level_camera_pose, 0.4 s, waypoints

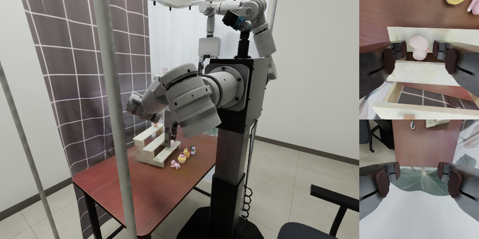R 208 160 1343, -2 100 -3, -80 0 60, 101. L -64 577 1101, -7 99 11, -40 7 -91, 78. Camera 651, 0 34 94, 100 0 0
R552540586498600497420500560101 L484644525493599511460507409078

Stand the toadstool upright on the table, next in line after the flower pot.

R552540586498600496420500560101 L484645525493599511460507409067
